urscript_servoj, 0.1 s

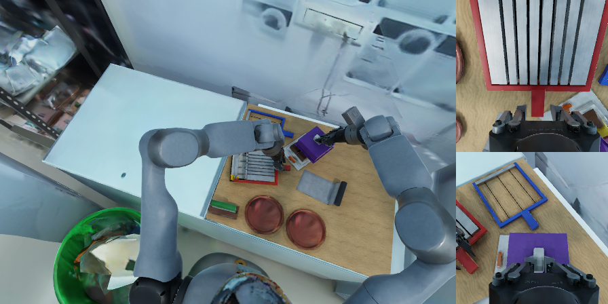R joints -114 -72 52 64 107 -22 -44, 675 -139 152, 25 39 -89, 83 -56 0, 16. L joints 119 77 -69 -82 81 -25 -30, 549 -43 72, 10 -42 -90, 97 24 0, 39. Camera 104 57 1068, 39 14 -91, 33 -95 0
servoj([-1.9970, -1.2543, 0.9123, 1.1148, 1.8602, -0.3925, -0.7753]) # right
rq_move(215) # right
servoj([2.0772, 1.3473, -1.2073, -1.4300, 1.4118, -0.4400, -0.5263]) # left
rq_move(159) # left

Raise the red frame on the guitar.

servoj([-2.0205, -1.2205, 0.8805, 1.0458, 1.8057, -0.3453, -0.8645]) # right
rq_move(255) # right
servoj([2.1171, 1.3464, -1.2297, -1.4220, 1.4391, -0.4438, -0.5107]) # left
rq_move(255) # left
